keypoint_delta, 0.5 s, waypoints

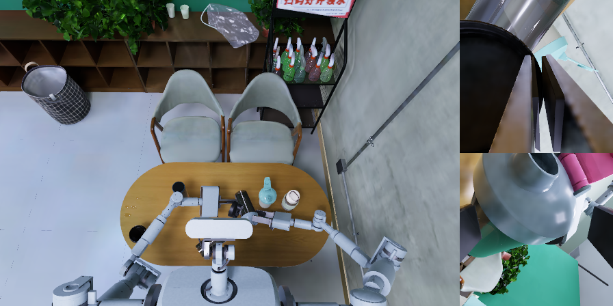R 142 1395 355, -96 18 23, -27 -82 -51, 88. L 24 1372 427, 94 32 12, 5 -48 88, 5. Camera 1526, 0 89 46, 100 0 0

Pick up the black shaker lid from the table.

R500506502498498498501497498 L504507498500503496500499504
